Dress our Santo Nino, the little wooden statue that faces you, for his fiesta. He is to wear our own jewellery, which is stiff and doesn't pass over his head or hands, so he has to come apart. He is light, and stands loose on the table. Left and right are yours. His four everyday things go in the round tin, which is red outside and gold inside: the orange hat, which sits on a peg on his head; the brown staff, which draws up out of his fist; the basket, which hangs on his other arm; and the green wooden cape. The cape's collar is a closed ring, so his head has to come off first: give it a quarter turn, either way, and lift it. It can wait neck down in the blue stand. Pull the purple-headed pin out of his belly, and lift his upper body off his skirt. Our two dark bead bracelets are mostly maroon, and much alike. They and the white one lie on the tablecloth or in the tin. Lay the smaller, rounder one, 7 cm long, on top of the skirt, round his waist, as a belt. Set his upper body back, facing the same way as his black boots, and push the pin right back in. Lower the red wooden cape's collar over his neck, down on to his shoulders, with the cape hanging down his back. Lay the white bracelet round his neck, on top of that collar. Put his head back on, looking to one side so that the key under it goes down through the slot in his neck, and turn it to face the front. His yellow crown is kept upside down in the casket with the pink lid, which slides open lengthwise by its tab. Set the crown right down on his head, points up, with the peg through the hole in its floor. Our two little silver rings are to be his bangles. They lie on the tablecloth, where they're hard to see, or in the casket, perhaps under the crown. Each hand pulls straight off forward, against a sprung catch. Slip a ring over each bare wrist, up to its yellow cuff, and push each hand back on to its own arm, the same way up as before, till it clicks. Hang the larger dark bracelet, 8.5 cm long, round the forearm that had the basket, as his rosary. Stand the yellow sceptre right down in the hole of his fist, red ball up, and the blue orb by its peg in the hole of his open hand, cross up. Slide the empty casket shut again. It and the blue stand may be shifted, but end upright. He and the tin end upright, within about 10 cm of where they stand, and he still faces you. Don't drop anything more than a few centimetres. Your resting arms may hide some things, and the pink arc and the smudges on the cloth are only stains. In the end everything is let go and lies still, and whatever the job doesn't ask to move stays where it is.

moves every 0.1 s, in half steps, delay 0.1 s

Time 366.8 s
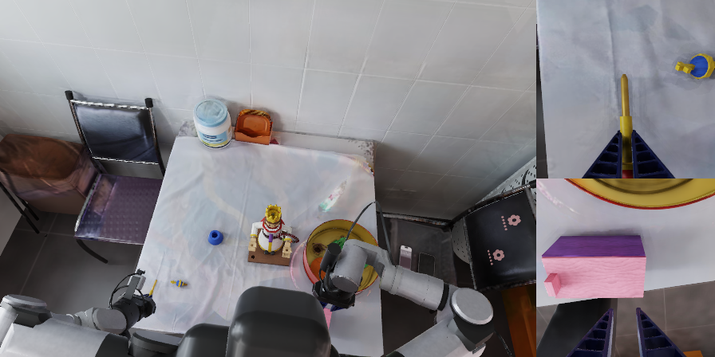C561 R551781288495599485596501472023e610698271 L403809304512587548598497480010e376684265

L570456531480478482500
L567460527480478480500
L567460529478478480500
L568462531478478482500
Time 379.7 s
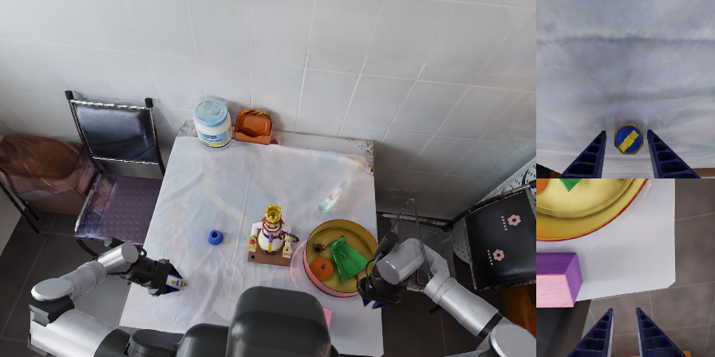C561 R583776289495599485596501472023e618684252 L426816314547588494512501599036e381706277

L498500502502500500488
L498500502500500500488
L500498504500500500488
L500498504500498500488
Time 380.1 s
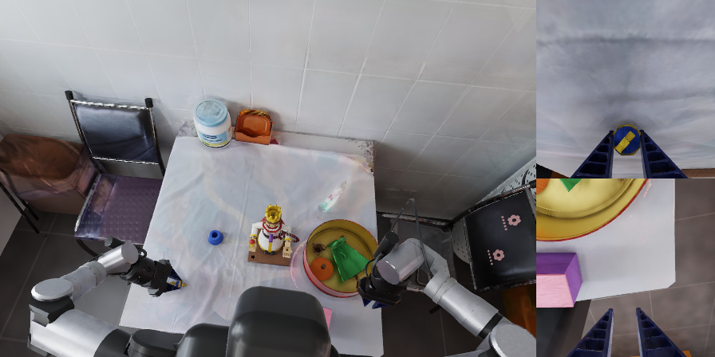C561 R583776289495599485596501472023e618684252 L426816314546588494513500599024e381706277

L500498502500498500494
L500498502500500500494
L500498502502500500494
L500498502502500500504
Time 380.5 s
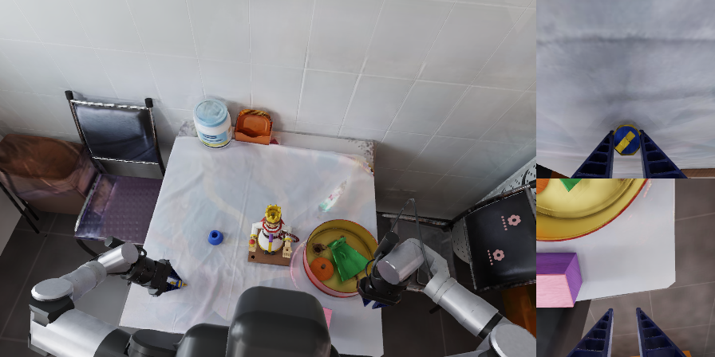C561 R583776289495599485596501472023e618684252 L426816314546588494513500599024e381705277

hold
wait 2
L504474502
L506450501500502500500
L532452501498514498500
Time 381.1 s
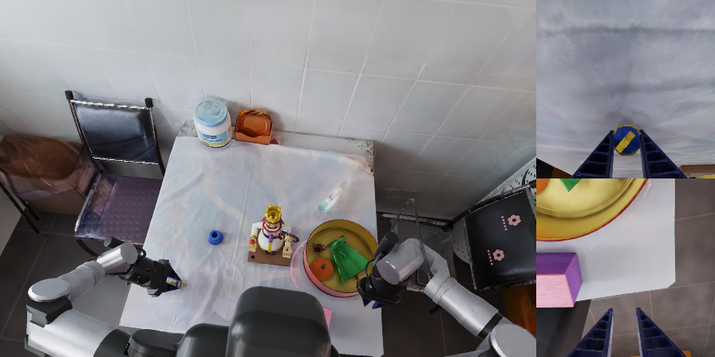C561 R583776289495599485596501472023e618684252 L426811314546589494513500599024e380703277

L560464494496524498500
L560474494498522498500
L559476492498524500500
L563478489496528500500
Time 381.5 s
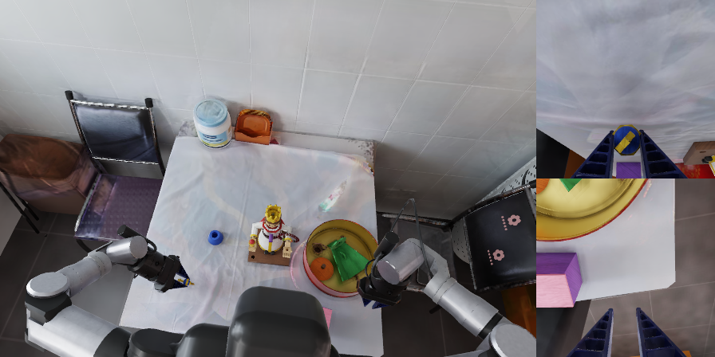C561 R583776289495599485596501472023e618684252 L437805313544588484529503596024e382701281

L564480493498526498500
L558480494498528502500
L563476491498532502500
L552480497500524500500
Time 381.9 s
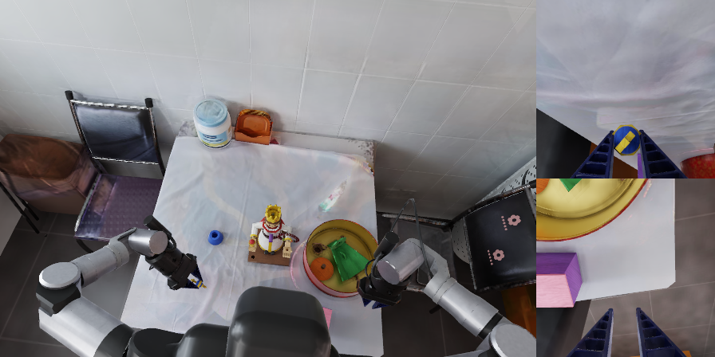C561 R583776289495599485596501472023e618684252 L451800311540588473549504587024e387703288

L546480495502526504500
L553476492503534506500
L544480497504524502500e525516524
L534480500506522503500e522512522
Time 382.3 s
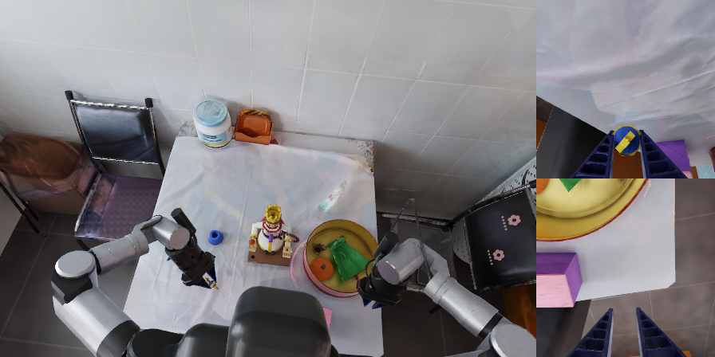C561 R583776289495599485596501472023e618684252 L460796310532589468564504577024e393705295

L544474497509532505500
L561464502515538504500
L553464503517536506500
L549462505519534504500
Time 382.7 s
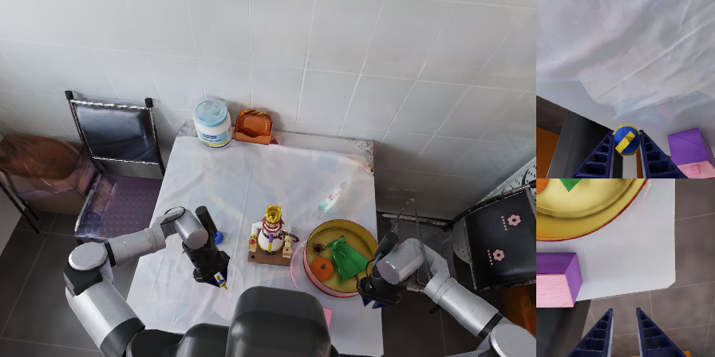C561 R583776289495599485596501472023e618684252 L470790309521593470580501559024e400705301

L547462509521532504500
L546464513525530505500
L546466517527530505500
L544466519529528507500
